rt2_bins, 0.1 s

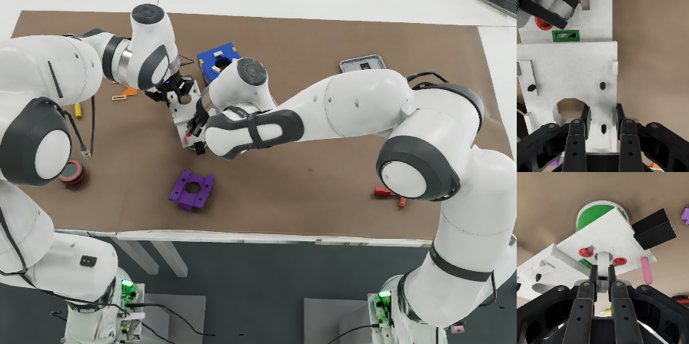R 429 192 84, 16 49 -86, -95 30 -1, 14. L 516 259 71, 7 2 -100, -32 95 0, 30. Camera -181 9 1031, 44 0 -90, 3 -100 2

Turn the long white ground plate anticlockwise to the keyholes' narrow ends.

0 128 128 128 128 128 128 255 127 130 128 128 128 133 255
